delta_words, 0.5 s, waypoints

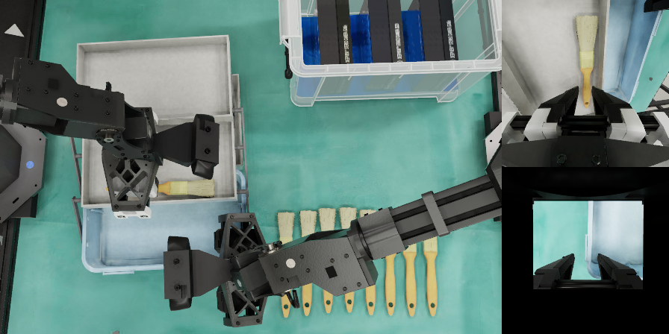R -61 736 -20, -40 92 -2, -6 0 100, 39. L -175 699 109, -2 98 -21, 2 -21 -98, 22. Camera 799, -2 98 18, 100 2 0

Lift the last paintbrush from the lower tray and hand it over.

R left 6 up 6 away 4 cw 1 tipleft 1 open 1 L right 0 tipaway 0 close 1
